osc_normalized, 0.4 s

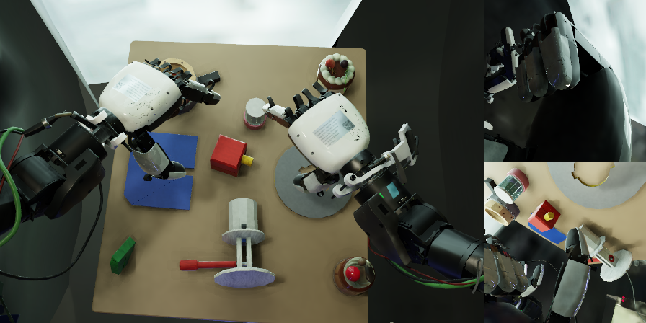R 458 -68 106, -4 75 -66, -76 -45 -47, 94, tips 37 135 67, 42 11 76, 22 75 5, 35 74 -9, 46 75 -28. L 457 76 132, -23 -86 -46, 88 -39 29, 94, tips 31 -135 75, 35 -13 79, 22 -73 14, 36 -74 -2, 50 -73 -16. Camera 174 10 870, 31 -1 -95, 5 -100 3

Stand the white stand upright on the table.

[-0.016, -0.155, -0.035, -0.150, 0.113, 0.172, -1.00, 0.000, 0.000, 0.000, 0.000, 0.000, 0.000, 0.000, 0.000, 0.000, 0.000, 0.000, 0.000, 0.000, 0.000, 0.000, -0.125, -0.093, -0.084, 0.134, -0.056, -0.315, -0.42, 0.024, 0.078, 0.002, 0.016, -0.074, -0.004, 0.000, 0.000, 0.000, 0.000, 0.000, 0.000, 0.000, 0.000, 0.000]
